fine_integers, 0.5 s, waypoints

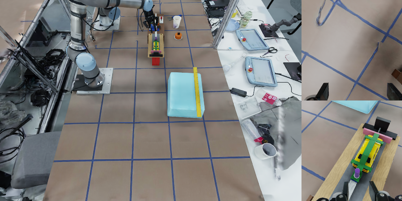R 461 6 174, 29 -54 -79, -88 -47 0, 34. L 406 550 261, 0 0 -100, 51 -86 0, 87. Camera 434 -1117 997, 0 49 -87, 100 -1 -1
46086,596,17361,23122,-13813,7896,3444,40598,55037,26125,-30255,-8381,45,8715

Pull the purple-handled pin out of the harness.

46005,560,17263,23102,-13724,7902,3420,37358,61348,28531,-29616,-10395,50,8755
